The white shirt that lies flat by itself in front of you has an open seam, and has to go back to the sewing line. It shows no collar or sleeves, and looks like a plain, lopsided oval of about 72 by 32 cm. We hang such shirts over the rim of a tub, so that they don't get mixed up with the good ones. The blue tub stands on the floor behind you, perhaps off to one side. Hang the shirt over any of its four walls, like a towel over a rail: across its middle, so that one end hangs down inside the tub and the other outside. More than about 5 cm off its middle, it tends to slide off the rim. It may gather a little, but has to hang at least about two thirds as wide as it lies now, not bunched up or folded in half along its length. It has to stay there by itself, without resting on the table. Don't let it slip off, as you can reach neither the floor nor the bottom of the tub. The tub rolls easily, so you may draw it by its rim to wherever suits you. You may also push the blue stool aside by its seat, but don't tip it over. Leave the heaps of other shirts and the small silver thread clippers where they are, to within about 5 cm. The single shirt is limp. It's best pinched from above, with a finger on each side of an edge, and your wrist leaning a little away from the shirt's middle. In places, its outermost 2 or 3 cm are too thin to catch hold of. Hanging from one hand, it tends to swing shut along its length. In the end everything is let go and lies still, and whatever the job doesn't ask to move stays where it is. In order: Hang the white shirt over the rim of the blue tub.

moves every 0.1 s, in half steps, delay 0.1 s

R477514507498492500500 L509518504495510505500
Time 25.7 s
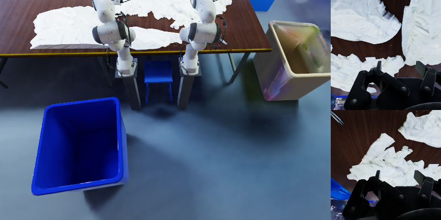C563 R580742639497589546400499496089e569698488 L398743631497589545400497499089e419696484

R454528514496484501500 L518536506488518511500
R422548526492474502500 L533560511481532517500
R397560536492464502500 L543576517476540522500
R379570544491458504500 L552588523473548525500
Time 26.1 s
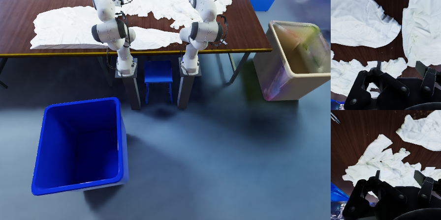C563 R574746640495590544401499490089e572695490 L400749631497592540401493508089e417694486

R369578548489454505500 L555594526471552527500
R362582550487452505500 L558600528471556527500
R360584552486452503500 L559604526473556527500
R357586555486450503500 L563608525475558524500
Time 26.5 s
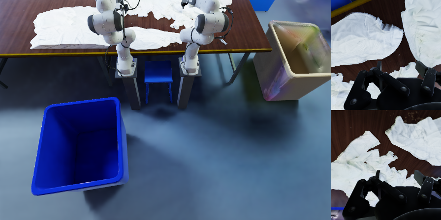C563 R555757645485592536405497468089e580686502 L408763633494596527407484534089e413685496

R356586559487448505500 L564610520475558524500
R354586564485448505500 L565612516477558524500
R353586568485448505500 L569612513479558523500
R354588570484448504500 L570612509480556521500
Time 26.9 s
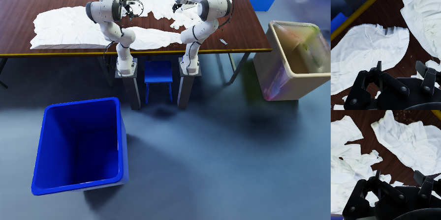C563 R533771650475594525417492446089e582676523 L418779635489598518423480560089e411677511

R354590572486448503500 L573610504482556519500
R353592574486450503500 L573610498486554518500
R353594576488450503500 L576608491487554517500
R354596578488450501500 L578606480489552517500
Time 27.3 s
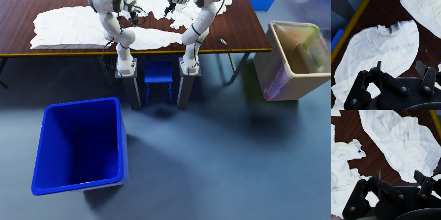C563 R512784655468594509434485427089e573670550 L428795634483598513443480580089e413671527

R353598576488448501500 L580602474491552516500
R352600572486448501500 L581594461495548513500
R352598570484446504500 L583590450497546513500
R353598566485448505500 L580576439501540512500
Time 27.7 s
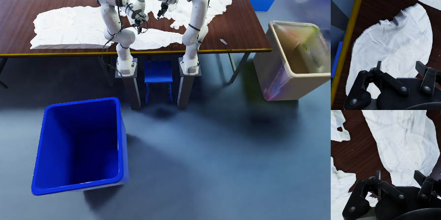C563 R492798663468595495454480414089e554674572 L439810630478597513468480593089e418669540

R356598563485450505500 L579566431503538512500
R375594557487456507500 L570548429505532511500
R395590550487460507500 L560536431506528509500
R418578543489466507500 L548522438508524506500
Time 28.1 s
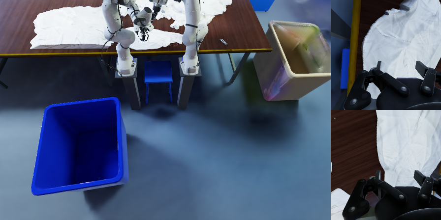C563 R473813669471594482475474407089e538686589 L450820619474595518488478597089e423670547

R431568538490470508500 L539512444507520505500
R451540529494480508500 L524506462507512503500
R468516522495488507500 L516500480504506501500
R481496515495494507500 L506496492
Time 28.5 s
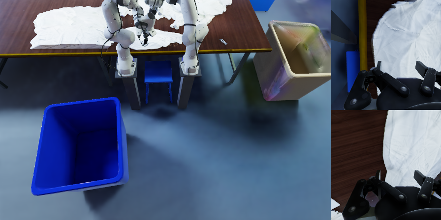C563 R465825672474593475487470405089e530697599 L455823612473594522498477597089e425670547

R488486509497496507500 L504494499
R491482506497496507500 L504494499
R493488504497498505500 L504494499
R496494499 L504494499
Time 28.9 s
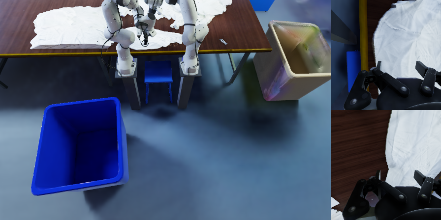C563 R464824674473592473490470405089e530699600 L456823611473594522498477597089e425670546

R497500497 L502494500
R497504497 L502494500
R499504496
hold
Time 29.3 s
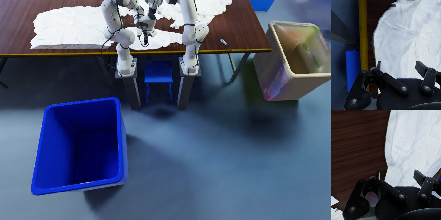C563 R463823674471592472491468406089e530699601 L456823611474594523498475597089e425670545

hold
hold
hold
hold
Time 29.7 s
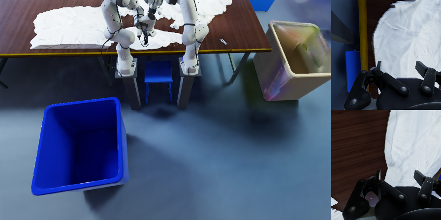C563 R463824674471592472491468406089e530699601 L456822611474593524498475597089e424670544

hold
R494514508502500500471 L479508488500500500471
R485528514502500500471 L460516476500500500471
R483542514502500500474 L451528472500500500473
R483550516502500500484 L448534477500500500484
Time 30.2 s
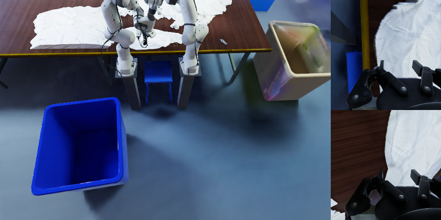C563 R463825674472592472491468406070e529700601 L454824609473593524499475597071e424670544

R485548516502500500495 L460538486500498498494
R489544517 L476542493
R489534517 L493542495
R491526516 L503540497495498497500
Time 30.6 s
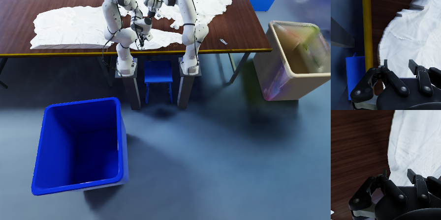C563 R462832674473592470491467406060e528704604 L447828606473592527500472596060e425670547

R491518514 L511534504493498497500
R493514514 L514530507495498497500
R493512514 L512524510
R493510514 L510522510
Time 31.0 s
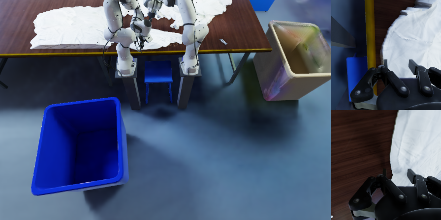C563 R462834674473592470491467406060e527706605 L446832605474593526500473596060e426670554

R492510512 L508520510
R492510512 L507518511
R492510512 L505518511
R492510512 L503516512
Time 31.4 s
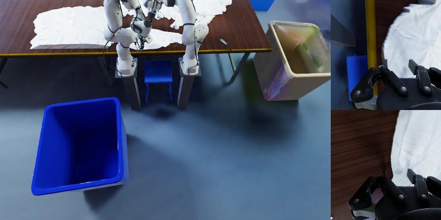C563 R462835674473592470491467406060e527707605 L447833605474593526500473596060e426671558

R494510512 L503516514
R494508512 L501516514
R494508512 L501516514
R494508512 L499516515
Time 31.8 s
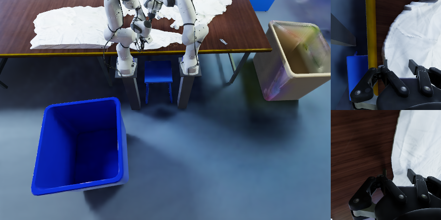C563 R462836674473592470491467406060e527707605 L448835605475593525500474596060e426671560

R492506512 L499514513
R492506512 L499512513
R492506512 L499510515
R494506512 L497508515
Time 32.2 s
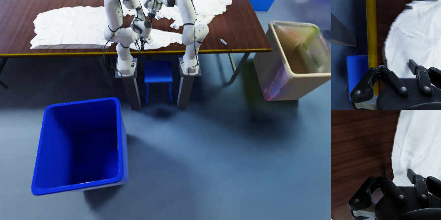C563 R461836674473592471491467406060e527707605 L448835605475593525499474597060e426672562

R496506509 L497508515
R497506507 L499508513
R499506504 L499506506
R500506502 L500504502
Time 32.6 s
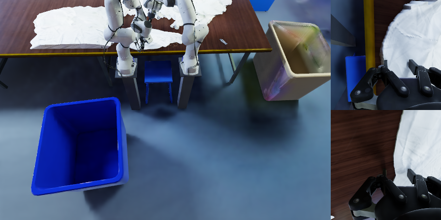C563 R461837675472592472491468406060e527708606 L447836606474593525499474597060e426672563

R502506500
R502506500
R502506500
R502506500
R502506500
R502506500
R502506500
R502506500
R502504500500500500490 L502502498498500500490
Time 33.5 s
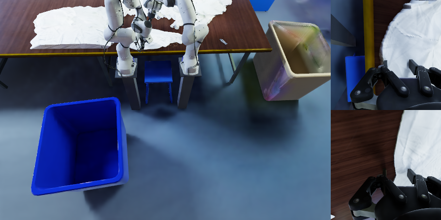C563 R461837676472592472491468406060e527708606 L447836607474593525499474597060e426673565

R502504500500500500490 L502504498498500500490
R502504498500500500460 L500504498498500500460
R500500500500500500460 L500500500500500500460
R500500500500500500460 L500500500500500500460
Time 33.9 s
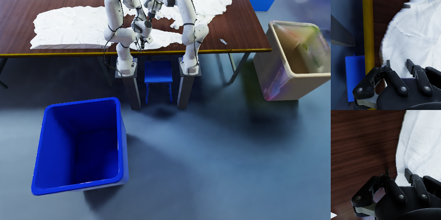C563 R461837677471592473490470405042e527708606 L448836607474593525499474597043e426673564

R500500498500500500463 L498498498500500500462
R499498496498500500473 L497498497500500500472
R499496494498500500483 L498498500500500500482
R500496492498498500490 L497496503500500500490
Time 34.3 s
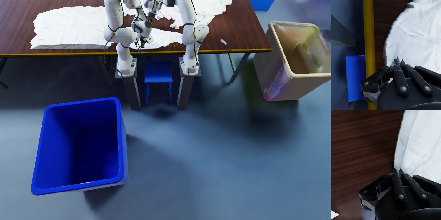C563 R461837678471592474490470405010e527708606 L448836606474593525500474597010e426673564

R500496492498498500490 L497496503500498500491
R500496492498498500490 L497496503500500500491
R500496492 L497496503
R500496492 L497496503
R506480499496496499490 L503480505500496500491
R512466508494494499490 L508462510500494500491
R520450514496494499490 L514446517
R526436523495494497490 L520432524
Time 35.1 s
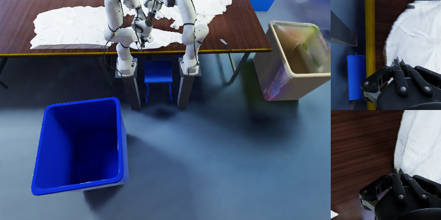C563 R461836678471592473491469405010e527708607 L449835607473594521497478597009e426672562

R534428525 L523426528508502500491
R539422526 L525424529510504500491
R545414529 L527418531511504502491
R550406532 L529416530509504502491
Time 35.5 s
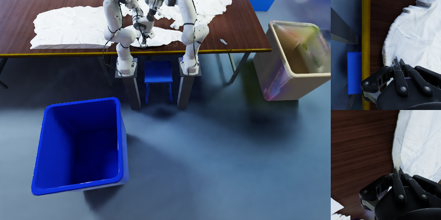C563 R463830681470591470493467406010e530707608 L453827611473594520495478597009e426670551

R567388542 L547402535507504503491
R586372552505502495490 L562390537504504501491
R606358544505502493490 L581380525504504501491
R620350530505502493490 L594374509502504500491
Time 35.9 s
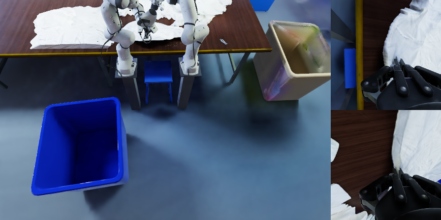C563 R470819686470590469493466406010e534703607 L460814617474594523495475597009e423670539

R619350492504500491490 L594376473500504498491
R615354458504500489490 L592380442499504496491
R602362417503500487490 L576386411499504494491
R592368391503502485490 L566388391498504492491
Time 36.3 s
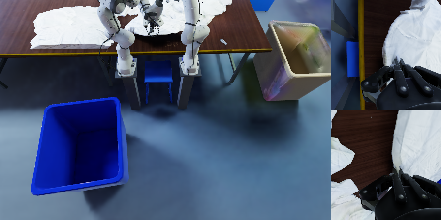C563 R484801687472591469493466406010e542693601 L474797615475594523495475597009e418671530

R579376378503502485490 L551394380498504492491
R571384371503504485490 L540398376500504492491
R562396377503506485490 L528410381501504494491
R558406382503508487490 L522420388501504494491
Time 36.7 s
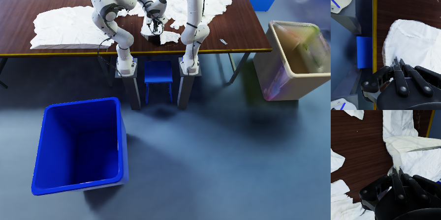C563 R492785672476592467493465407010e549681587 L483783599479595522495477597009e407674519

R552418396503508487490 L519430401501502494491
R546428405503506487490 L517438410501500494491
R538446434504506489490 L511456438
R532462458504504491490 L506472462
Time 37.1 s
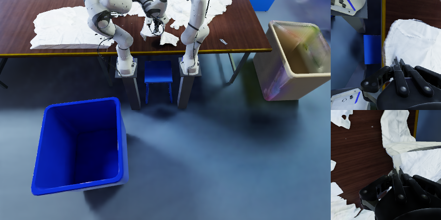C563 R497776658479592467491465407010e556674575 L486774586483596522497477597009e398678511

R525476476505504493490 L502486481
R523484485505504493490 L502492489
R522486489505504493490 L500494492
R521484491505504493490 L499496494
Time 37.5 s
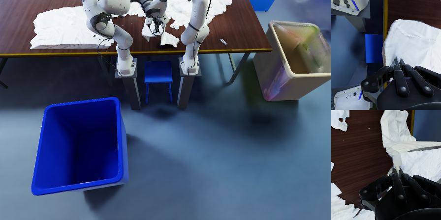C563 R498774655479592467490465407010e558672571 L487772582484596522496477597009e395680510

R517482494505502495490 L499496496
R513484495 L496500499
R510492498 L496500499
R508498500 L494502501
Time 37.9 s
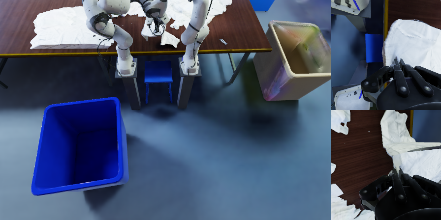C563 R499771654481593469488467406010e560672568 L487771582484596522496477597009e395680510

R505504503 L494502501
R503508503 L495502503
R501506504 L495502503
R501506504 L495502503
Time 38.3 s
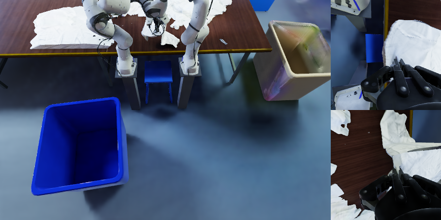C563 R500771653481593470488467406010e560671567 L487771582484596522496477597009e395680510

R499504504 L497502503
R499504504 L497502503
R499502504 L497502503
R499502504 L497502503
R499502504 L497502503
R499502504 L497502503
R499500504 L497500505
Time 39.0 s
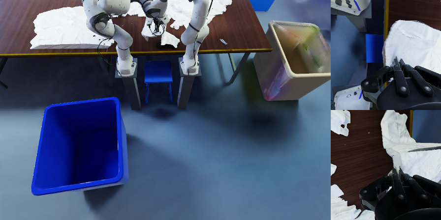C563 R500772653482593470488467406010e560671568 L487771581483596522495477597009e395680510

R499500504 L499500504
R499498504
R499498504
R499498504
R499498504
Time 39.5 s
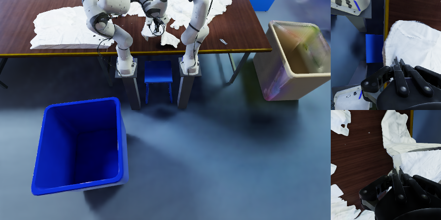C563 R500772653482594470488467406010e560672568 L486771582483596522495477597009e395680510

hold
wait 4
R506480470500502498490 L505484468500502498491
R513462442499502496490 L511466438499502496491
R519436395498502492490 L515442392498504492491
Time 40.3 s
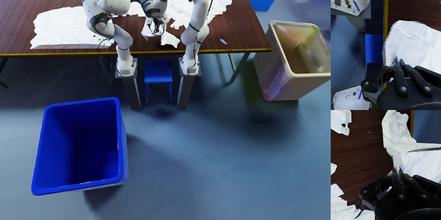C563 R500772653482594470489467406010e561671567 L486771582483596523495476597009e394680509

R527416357498504490490 L520422354498502490491
R531406329500508490490 L519412330497504488491
R535406318502510489490 L517408320495504487491
R534412314504512489490 L511412315495506487491
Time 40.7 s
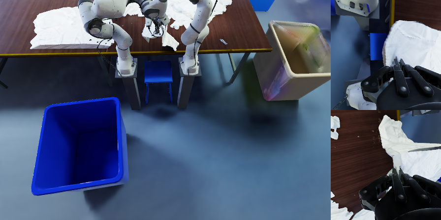C563 R502761637486593466488464407010e567670555 L488761565487596524496476597009e385685506

R533420312504512489490 L508416316493508489491
R531430311504514489490 L501422315492508492491
R529436311504514489490 L497424314492510492491
R525444310504516489490 L487430314492512492491
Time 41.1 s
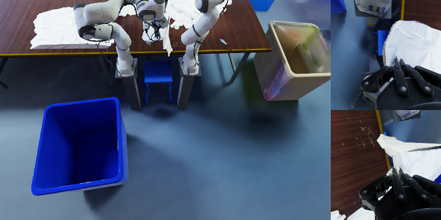C563 R505747612489593466483465408010e580672535 L489749541494597524498476597009e375692504

R518448307502518491490 L478434312492514494491
R509456303501522494490 L464442311491516496491
R505462302501524496490 L453446312491518496491
R498470302499526496490 L438452315491520498491
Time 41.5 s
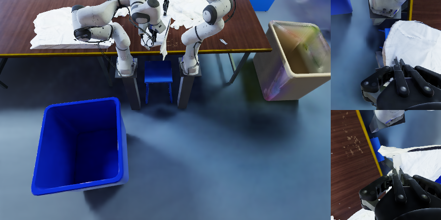C563 R506737586492594468476467409010e591679518 L485740516499597523503477597009e369696505

R492476301500528498490 L426458318493524497491
R480484304500530498490 L409462326494526499491
R472490305498532498490 L396466331494528499491
R462496312498536498490 L382470340494530499491
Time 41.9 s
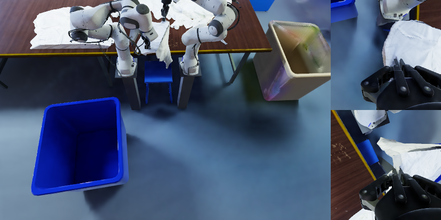C563 R503731559490595469465468412010e599690505 L475736492503597522514478596009e363701508

R454500316497536497490 L371474349494530499491
R443502322495538497490 L362476361494532501491
R436500328495538497490 L355476369494532501491
R424496335495536497490 L347476379494532501491
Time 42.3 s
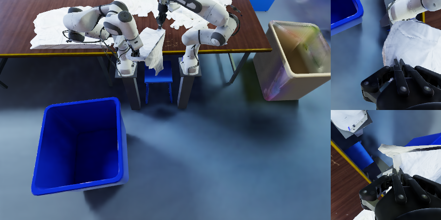C563 R495730534486595472452468418010e603700497 L457733472507598521528478594009e355705513

R415490341496536499490 L341476384494532501491
R402488348496536499490 L332474392495532503491
R393486354494536499490 L326474400495532503491
R384486358493536497490 L321472407495532503491
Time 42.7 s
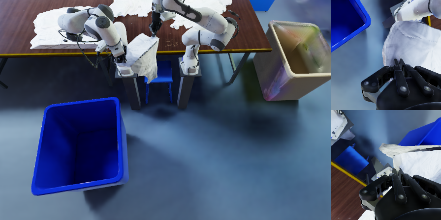C563 R484728512482595474440469427010e601704492 L435731457512597519542478588009e350710518

R378486361493536497490 L318472412495532503491
R371486365491534496490 L313474417493532504491
R366486368490534494490 L310474420493532504491
R360488372488534492490 L305476427493532504491
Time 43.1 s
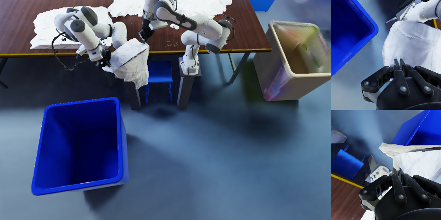C563 R467727493477595478429468437010e592705487 L411730446516597516554478581009e346713524

R355488375486534493490 L302476432493532504491
R351492378484534491490 L300480439491532504491
R348496381482534492490 L298482443491532504491
R345502387482534492490 L296488452489532505491
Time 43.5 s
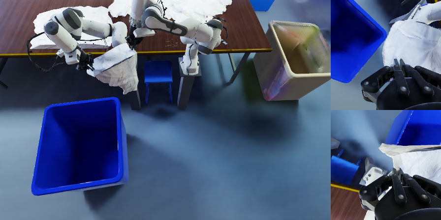C563 R448726476475595481421468448010e576703484 L386730438519597512565478573009e344715528

R342508392480534492490 L294492460488532503491
R340516399479534490490 L294500471486532503491
R339522405477534491490 L294506479486534501491
R337532414475534491490 L297516491484534502491
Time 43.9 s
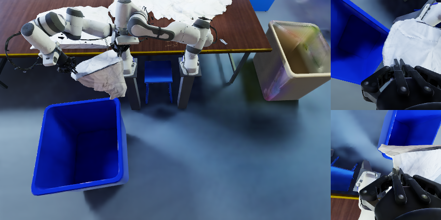C563 R426729463474595480413468461010e555703485 L359732433522597506574479564009e342718532

R338538420474534492490 L300522496482532502491
R347544432472532492490 L314530503478530501491
R355550440474528492490 L326534509478528503491
R370554451476526493490 L343534513478524503491
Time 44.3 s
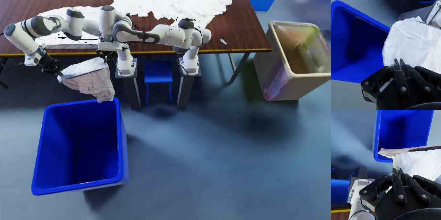C563 R404735455474593476408468476010e533708490 L333740434525597497582480554009e339724538

R382558459476524495490 L358534516479522505491
R399556463479520497490 L377528518481520506491
R413552468479518497490 L391524516481518508491
R426544472481516496490 L405518517483516508491
